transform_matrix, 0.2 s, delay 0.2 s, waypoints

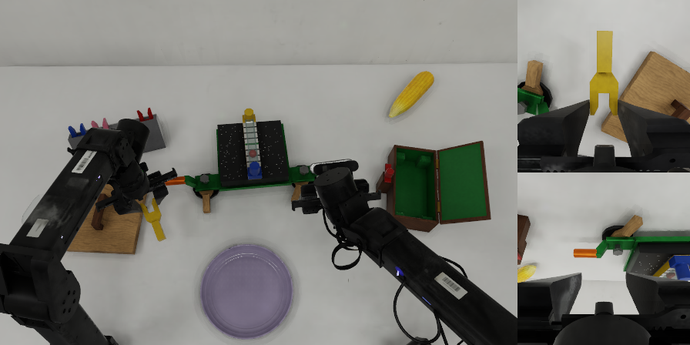R 345 -147 132, 71 7 -70, -10 100 0, 53. L 326 242 83, -1 -3 -100, -44 90 -3, 34. Camera -18 -20 885, 47 2 -88, 1 -100 -2
right matrix: -0.698 -0.099 0.709 0.345 -0.071 0.995 0.069 -0.147 -0.712 -0.002 -0.702 0.132; gripper: 0.053
left matrix: -0.900 -0.435 -0.012 0.326 -0.435 0.900 -0.034 0.242 0.025 -0.026 -0.999 0.083; gripper: 0.034

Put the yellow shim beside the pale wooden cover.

right matrix: -0.699 -0.099 0.708 0.346 -0.071 0.995 0.070 -0.146 -0.711 -0.002 -0.703 0.132; gripper: 0.054
left matrix: -0.871 -0.467 -0.149 0.298 -0.461 0.884 -0.074 0.235 0.167 0.004 -0.986 0.038; gripper: 0.000
